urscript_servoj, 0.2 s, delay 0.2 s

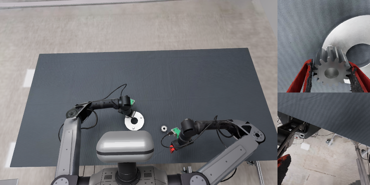R joints 30 116 -25 5 -89 71, 162 -271 182, -29 2 -96, 34 -93 -13, 97. L joints -22 170 -85 21 88 -60, 406 35 56, 0 0 -100, -43 -90 0, 42. Camera 74 -44 1205, 40 0 -92, -3 -100 -1
servoj([0.5321, 2.0171, -0.4366, 0.0805, -1.5511, 1.2379]) # right
rq_move(1) # right
servoj([-0.3786, 2.9681, -1.4838, 0.3660, 1.5343, -1.0453]) # left
rq_move(145) # left

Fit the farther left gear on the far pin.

servoj([-0.3570, 2.9714, -1.4899, 0.3858, 1.5269, -1.0362]) # left
rq_move(190) # left
